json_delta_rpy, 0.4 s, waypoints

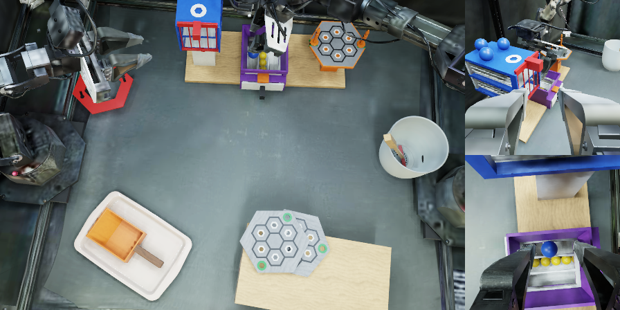R 297 19 107, 1 52 -86, 100 1 2, 41. L 151 214 270, 49 -83 -27, -86 -51 0, 29. Camera -225 24 916, 29 2 -96, 10 -99 1

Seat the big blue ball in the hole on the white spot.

{"right": {"position": {"x": -3.9, "y": -2.7, "z": -27.7}, "rotation": {"roll": -1.4, "pitch": 0.9, "yaw": 0.1}, "grip": 0.61}, "left": {"position": {"x": 0.0, "y": 0.0, "z": 0.1}, "grip": 0.46}}
